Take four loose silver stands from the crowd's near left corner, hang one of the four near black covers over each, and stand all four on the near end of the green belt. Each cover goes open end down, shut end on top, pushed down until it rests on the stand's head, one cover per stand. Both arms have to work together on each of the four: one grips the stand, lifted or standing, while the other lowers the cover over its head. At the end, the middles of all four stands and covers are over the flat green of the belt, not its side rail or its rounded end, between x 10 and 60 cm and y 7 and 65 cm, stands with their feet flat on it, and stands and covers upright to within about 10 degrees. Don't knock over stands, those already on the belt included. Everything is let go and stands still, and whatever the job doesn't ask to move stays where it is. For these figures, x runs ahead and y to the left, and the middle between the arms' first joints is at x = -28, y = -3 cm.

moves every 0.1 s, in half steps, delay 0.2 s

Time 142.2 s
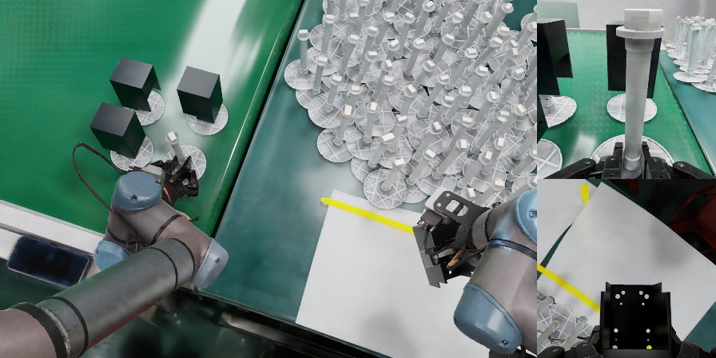C568 R575716307494599515405499470064 L454759369526550583595500470020

R394474724554478522490
R367470732558474526490
R389474680546480522490
R369472677546476524490
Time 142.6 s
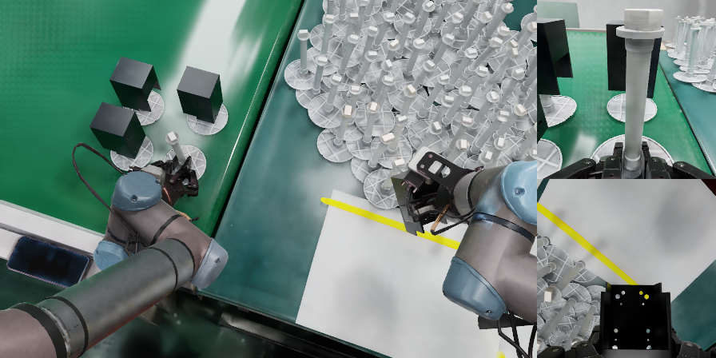C568 R566714331486593534407499463064 L454759369526550583595500470020

R348468672549472527490
R314464677553464531490
R345472638542470526490
R321470630545464528490
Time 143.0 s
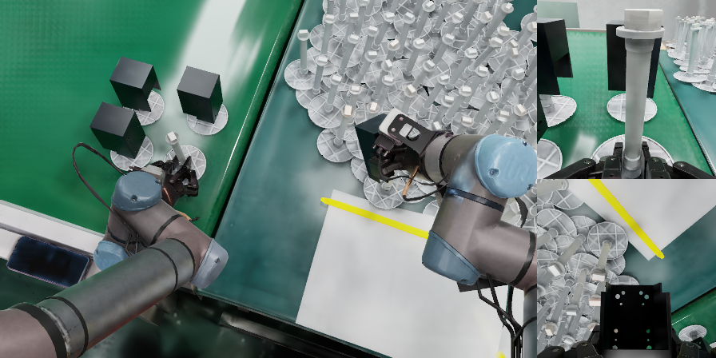C568 R550711354473582550411499454064 L454759369526550583595500470020

R300472613545460532490
R270472601548454535490
R247474580548448539490
R299482552537458531490
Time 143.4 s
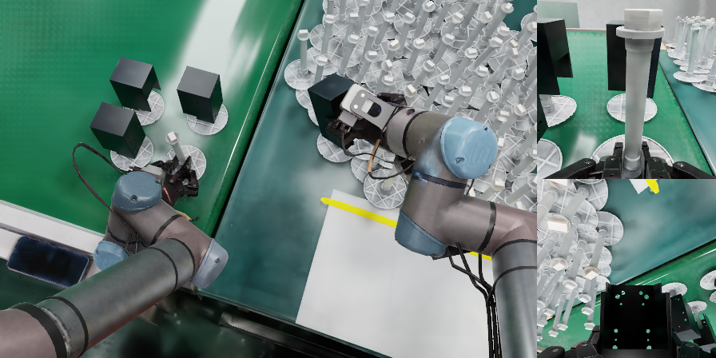C568 R529707371455567559420499441064 L454759369526550583595500470020

R296486528535456529490
R294492504535454529490
R283498484535448531490
R280506462535446531490
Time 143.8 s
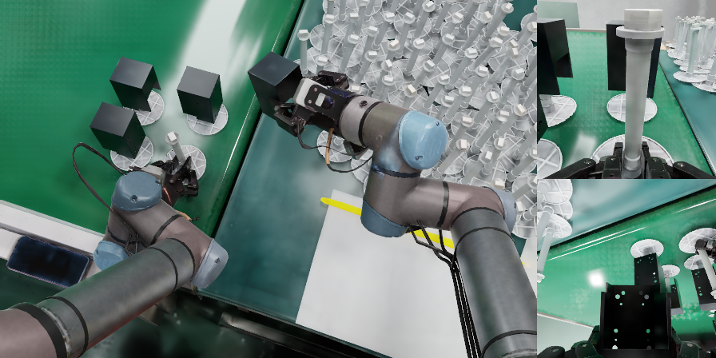C568 R502704379435549559433500426064 L454759369526550583595500470020

R290512444533446530490
R310518429528448526490
R333522424526452522490
R362524426521458519490
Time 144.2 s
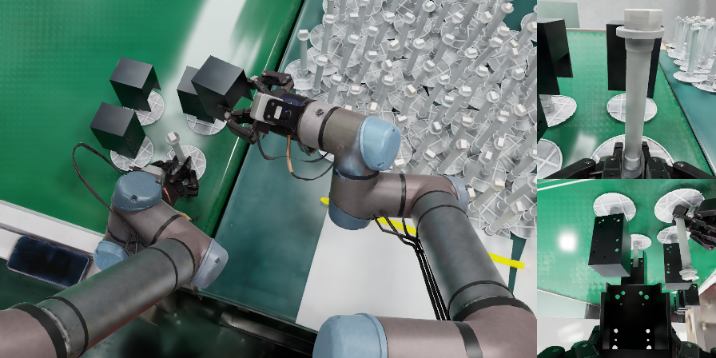C568 R477704376419531549450504414064 L454759369526550583595500470020

R391522435516466516490
R422518451512476510490
R451514467507484507490
R471510480505492503490
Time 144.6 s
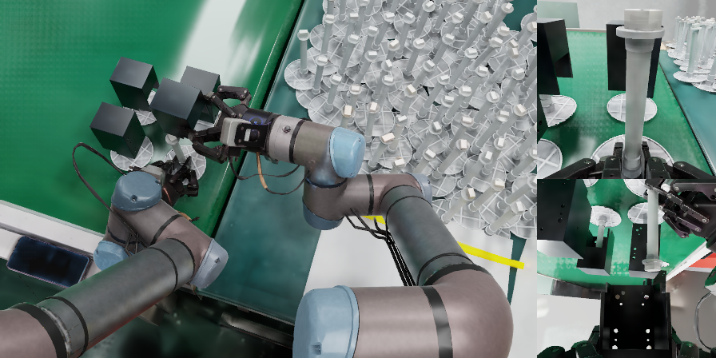C568 R459706367409520536465509407064 L454759369526550583595500470020

R484506490
R491504495
R496504499
R496504501
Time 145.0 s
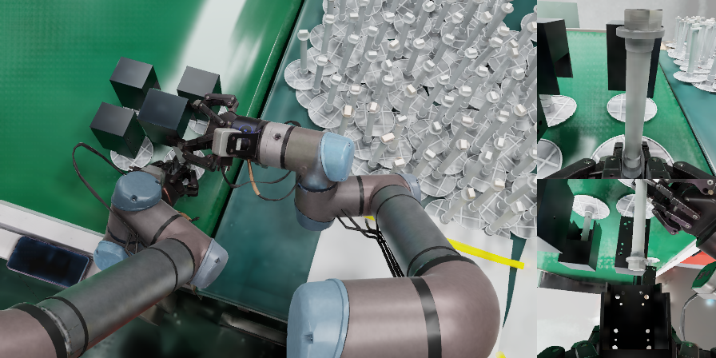C568 R455707364407517532470511405064 L454759369526550583595500470020

R498504500
hold
hold
hold
